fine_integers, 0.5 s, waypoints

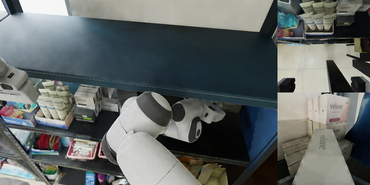R 644 -334 91, 69 -59 -43, -65 -76 0, 35. L 305 388 311, 2 -1 -100, 0 -100 1, 77. Camera -72 -110 837, 69 12 -71, 18 -98 0
64407,-33427,9135,22338,-8208,14195,3509,30489,38837,31133,31351,17,326,7735

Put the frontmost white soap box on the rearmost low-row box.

64157,-33168,9762,22387,-7992,14295,2116,30488,38835,31131,31354,13,328,7735
